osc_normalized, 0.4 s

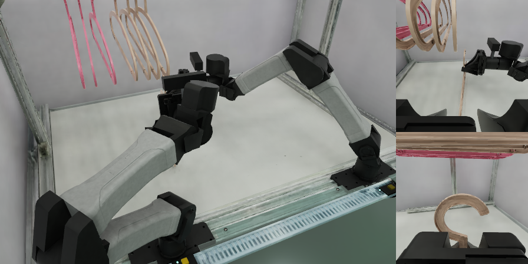R 443 164 130, 22 97 -1, 97 -22 0, 12. L 205 202 201, 97 -12 -21, -12 -99 1, 57. Camera -414 422 629, 75 -33 -58, -41 -91 0

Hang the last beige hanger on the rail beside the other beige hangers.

[0.019, -0.026, 0.086, 0.003, -0.004, -0.009, 0.99, 0.094, 0.005, -0.209, -0.024, -0.120, -0.108, -0.56]
